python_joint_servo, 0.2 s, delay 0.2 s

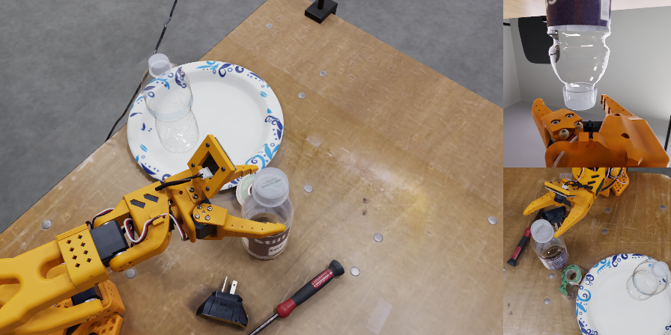R joints 21 -54 60 -1 -87, 226 -93 182, 93 -35 -10, 35 94 0, 63. Camera 79 -204 577, 36 29 -89, 64 -77 1
arm.servo_j([0.360, -0.942, 1.053, -0.021, -1.522])
arm.gripper.move(0.063)

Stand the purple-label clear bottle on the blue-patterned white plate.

arm.servo_j([0.374, -0.800, 0.983, -0.091, -1.522])
arm.gripper.move(0.056)
